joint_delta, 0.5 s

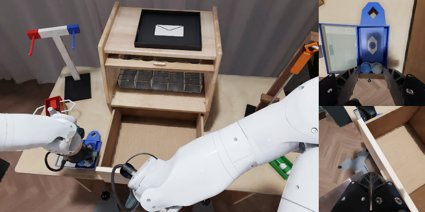R joints 23 -68 -32 -137 140 19 -46, 225 31 149, 17 28 -95, 85 -53 -1, 0. L joints -24 -44 68 -107 -149 24 31, 333 270 36, 0 1 -100, 0 -100 -1, 53. Camera 83 -40 821, 56 3 -83, 5 -100 0

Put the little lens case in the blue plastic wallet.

L532490494518510487486490
